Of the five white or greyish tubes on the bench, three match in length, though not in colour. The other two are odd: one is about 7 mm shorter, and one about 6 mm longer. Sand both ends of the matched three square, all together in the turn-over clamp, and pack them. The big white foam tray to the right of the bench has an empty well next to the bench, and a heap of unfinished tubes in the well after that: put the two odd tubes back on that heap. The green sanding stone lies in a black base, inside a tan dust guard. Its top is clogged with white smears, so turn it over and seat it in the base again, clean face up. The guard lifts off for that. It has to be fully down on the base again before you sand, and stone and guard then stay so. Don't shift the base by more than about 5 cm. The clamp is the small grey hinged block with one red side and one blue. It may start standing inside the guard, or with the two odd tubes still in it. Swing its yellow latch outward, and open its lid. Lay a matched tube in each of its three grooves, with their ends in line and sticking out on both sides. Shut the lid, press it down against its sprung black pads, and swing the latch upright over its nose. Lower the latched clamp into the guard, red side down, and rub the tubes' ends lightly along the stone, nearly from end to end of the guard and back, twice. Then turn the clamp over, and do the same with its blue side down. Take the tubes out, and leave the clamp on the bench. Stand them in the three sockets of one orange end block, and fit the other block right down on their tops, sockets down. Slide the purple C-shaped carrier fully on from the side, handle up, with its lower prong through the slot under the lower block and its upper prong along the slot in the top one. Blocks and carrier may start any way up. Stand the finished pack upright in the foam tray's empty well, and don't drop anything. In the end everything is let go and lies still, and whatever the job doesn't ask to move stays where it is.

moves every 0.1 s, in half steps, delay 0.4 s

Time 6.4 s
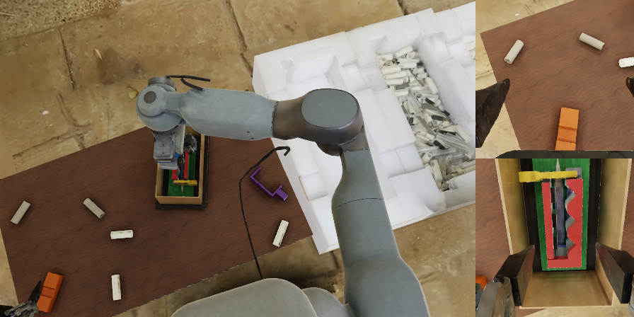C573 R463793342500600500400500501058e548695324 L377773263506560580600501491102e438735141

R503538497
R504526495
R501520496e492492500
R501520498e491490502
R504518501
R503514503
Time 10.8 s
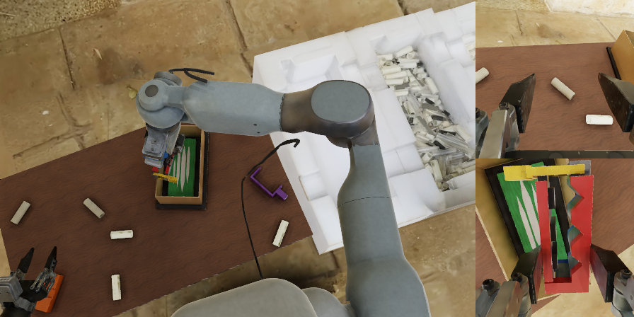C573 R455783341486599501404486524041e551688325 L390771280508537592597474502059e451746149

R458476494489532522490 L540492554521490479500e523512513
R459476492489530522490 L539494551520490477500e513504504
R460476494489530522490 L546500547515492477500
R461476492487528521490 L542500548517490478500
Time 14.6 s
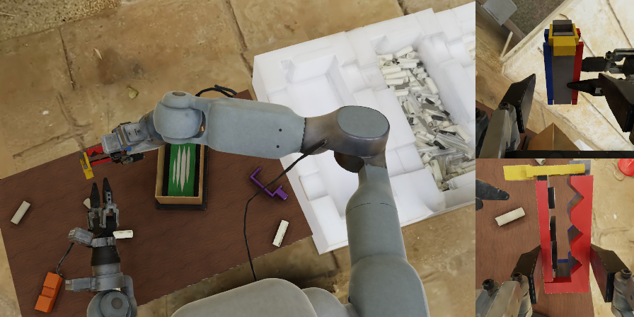C573 R424768335436577502468471590041e562710321 L419766319488487598565424498059e452754160

L502498520
L498496520
L499498516e472502510
L500498515e468498509
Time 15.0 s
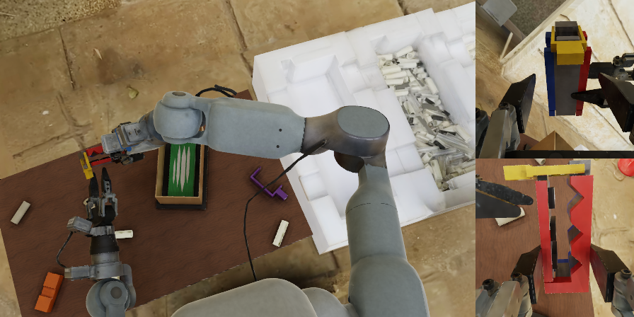C573 R424768335436577502468471590041e562710321 L419766325488487598565424498059e446756164

L502498513
L500498513
L498498512
L499498510
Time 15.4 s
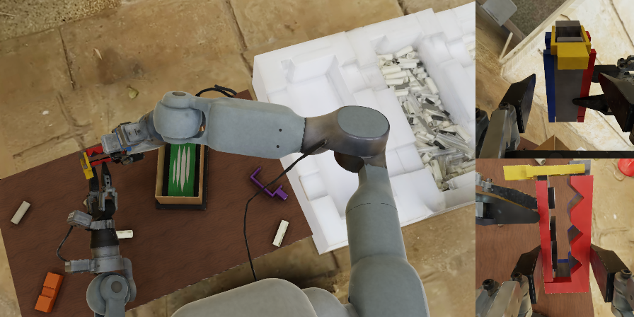C573 R424768335436577502468471590041e562710321 L418765328488487598565424499059e444757166

L500498506e486498504
Le487498500
hold
hold
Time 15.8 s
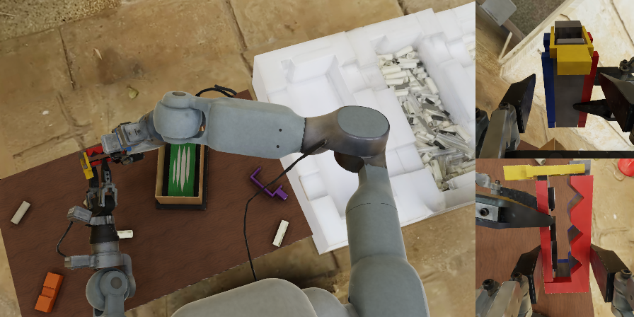C573 R424768335436577502468471590041e562710321 L418765331488487598565424498059e441758168

L500500500501500498460
L500500500501500498460
L502500501500500500460
L500500500500500500460
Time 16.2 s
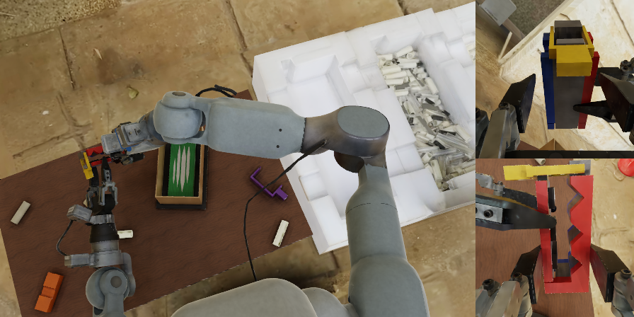C573 R424768335436577502468471590041e562710321 L418765331488487598565424498059e440758169

L500500500500500500460
L500500500500500500460
hold
hold
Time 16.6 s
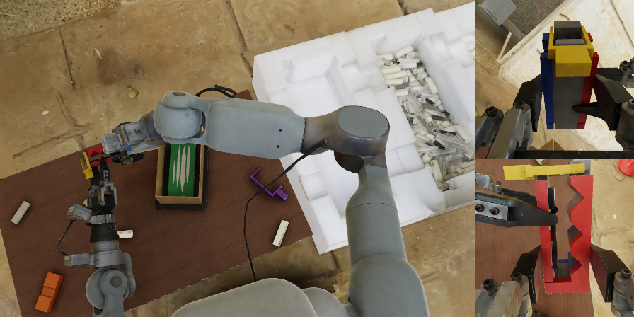C573 R424768335436577502468471590041e562710321 L418765331488487598565424498044e440758169

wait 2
R500500500500498500517
R500500500500498500517
R500500500500500500515
R504508499500500500505 L502496501
R504508499 L502496501
R504510499 L500496500
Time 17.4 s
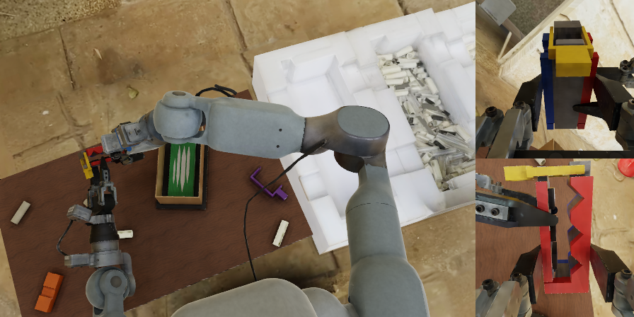C573 R423767335435576502468471590052e562709321 L418766331488488599565424499044e440758169

R503510497 L500496500
R505508497 L489508495499500504490
R507506498 L478518491498500506490
R509504498 L461526470490498520490
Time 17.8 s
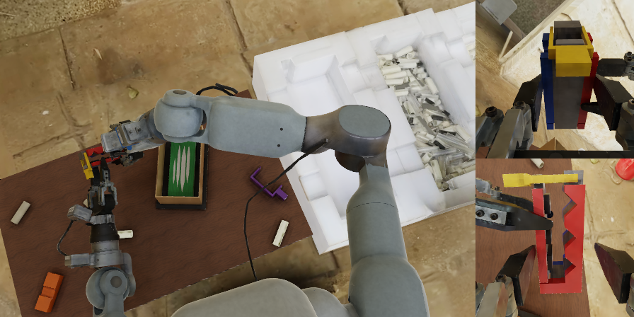C573 R423766335435576502468470590056e562709321 L418766331488488599565424499044e440758169

R509502497e506476508 L454528451484496533490
R507504496e503470509 L469516464489498522490
R508504500 L476510470492500520490
R511504499 L470512462487500530490
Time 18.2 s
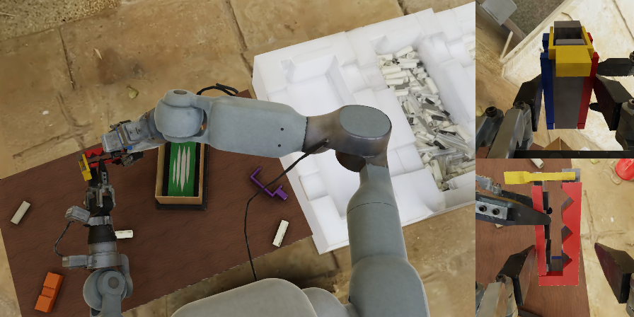C573 R423766335435576502468470590056e562709321 L416768330489489599568427499044e438757168

R511504499 L462516459483498537490
R509502498e504472507 L470514466485500537490
R509502497e503464509 L480508477487504538490
R510502501 L482506482485504537490
